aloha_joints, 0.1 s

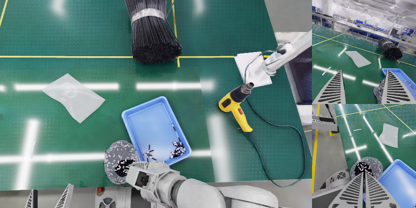R joints 5 -60 -76 -135 91 -62 -8, 407 22 199, 19 53 -83, 94 -34 1, 3. L joints 140 -18 -10 -167 -16 32 -12, 357 260 222, 93 0 -37, 12 -95 30, 119. Camera 423 -32 834, 32 -6 -95, -4 -100 5
[2.443, -0.307, -0.176, -2.912, -0.286, 0.554, -0.205, 0.99, 0.087, -1.046, -1.325, -2.361, 1.597, -1.074, -0.133, 0.03]

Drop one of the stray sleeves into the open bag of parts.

[2.443, -0.307, -0.176, -2.912, -0.286, 0.554, -0.205, 0.99, 0.082, -1.031, -1.326, -2.358, 1.624, -1.067, -0.172, 0.01]
